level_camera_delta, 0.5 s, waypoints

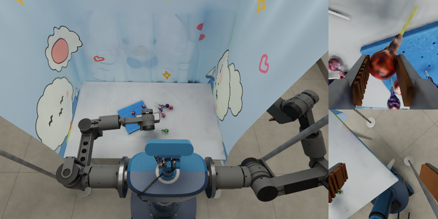R 520 847 475, -1 95 30, 71 22 -67, 68. L -80 1137 568, -4 96 28, -99 0 -14, 23. Camera 1229, 2 86 50, 100 -2 0

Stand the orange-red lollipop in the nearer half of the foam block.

R500500500 L500498516515490497487
